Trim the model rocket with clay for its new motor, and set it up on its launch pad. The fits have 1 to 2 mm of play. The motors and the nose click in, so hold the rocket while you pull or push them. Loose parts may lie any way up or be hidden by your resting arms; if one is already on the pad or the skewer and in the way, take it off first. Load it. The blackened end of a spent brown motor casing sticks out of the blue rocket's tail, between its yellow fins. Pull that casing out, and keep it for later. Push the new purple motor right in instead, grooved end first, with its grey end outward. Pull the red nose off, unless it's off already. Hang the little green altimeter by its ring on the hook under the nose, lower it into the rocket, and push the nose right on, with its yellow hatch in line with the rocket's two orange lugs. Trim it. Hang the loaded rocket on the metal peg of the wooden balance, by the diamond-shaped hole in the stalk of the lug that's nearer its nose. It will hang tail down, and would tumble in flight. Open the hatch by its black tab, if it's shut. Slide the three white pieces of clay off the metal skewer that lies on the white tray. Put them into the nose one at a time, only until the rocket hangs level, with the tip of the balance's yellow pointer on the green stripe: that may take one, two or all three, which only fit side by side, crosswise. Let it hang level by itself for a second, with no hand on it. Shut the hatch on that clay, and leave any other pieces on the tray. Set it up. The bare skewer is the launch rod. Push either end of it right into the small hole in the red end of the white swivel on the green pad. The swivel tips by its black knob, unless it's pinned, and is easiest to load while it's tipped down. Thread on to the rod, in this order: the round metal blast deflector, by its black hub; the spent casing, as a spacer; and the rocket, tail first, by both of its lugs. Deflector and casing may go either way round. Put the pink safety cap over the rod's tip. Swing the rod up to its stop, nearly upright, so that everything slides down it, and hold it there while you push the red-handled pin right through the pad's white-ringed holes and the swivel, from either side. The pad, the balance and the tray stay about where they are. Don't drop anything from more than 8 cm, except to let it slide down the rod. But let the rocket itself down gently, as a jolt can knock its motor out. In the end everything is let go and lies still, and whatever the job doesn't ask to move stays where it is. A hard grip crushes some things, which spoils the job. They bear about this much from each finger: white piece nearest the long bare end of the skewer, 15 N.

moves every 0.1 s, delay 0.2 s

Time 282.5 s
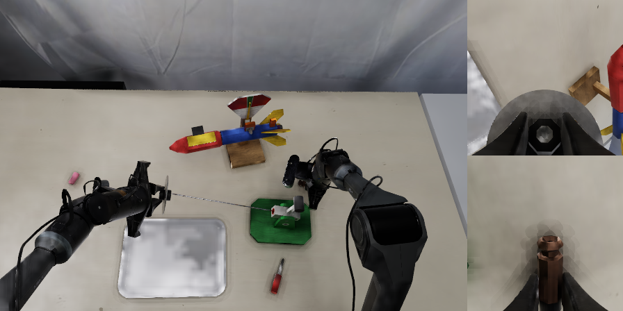C561 R570730350506598520524479595016 L471697329541578548515442580023

L514510494497503501490
L514510494497503501490
L515510494496502501490
L516511493496502501490
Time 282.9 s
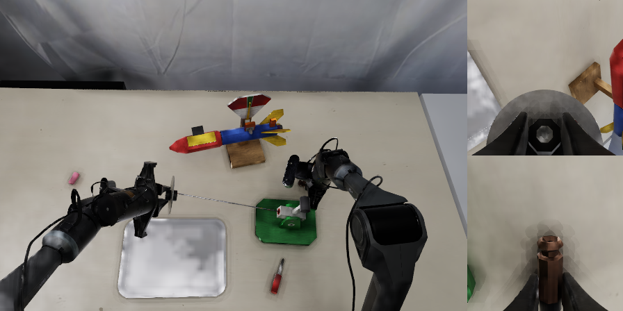C561 R570730350506598520524479595016 L474698329541577548515442580023

L515511493496503501490
L512510494497503501490
L509509494497503501490
L508509494497503501490
